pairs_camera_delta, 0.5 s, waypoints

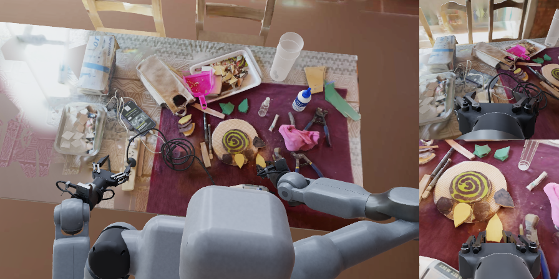R 217 102 1409, -20 -18 96, 93 -35 13, 38. L -325 74 1220, 26 -55 79, 95 30 -10, 89. Camera 1380, 2 -31 -95

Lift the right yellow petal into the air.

R: position x=+0 y=-6 z=-21 rotation rx=-0.2 ry=+0.0 rz=+0.1 grip=-38 | L: position x=+24 y=-1 z=+2 rotation rx=-1.1 ry=+0.8 rz=+7.9
